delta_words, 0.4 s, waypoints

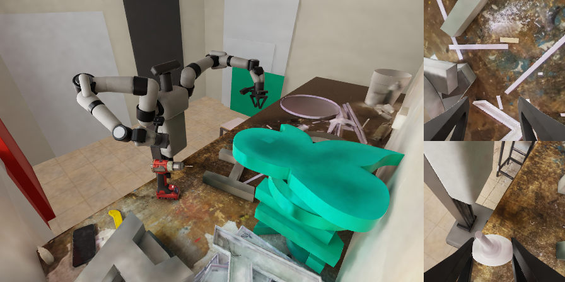R -233 582 838, 20 66 72, 98 -6 -21, 36. L 267 507 1100, 3 97 -25, -28 25 93, 49. Camera 804, 0 56 83, 100 0 0

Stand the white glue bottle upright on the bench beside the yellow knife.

R left 119 down 34 near 85 cw 25 tipleft 1 close 3 L right 0 tipaway 0 open 1
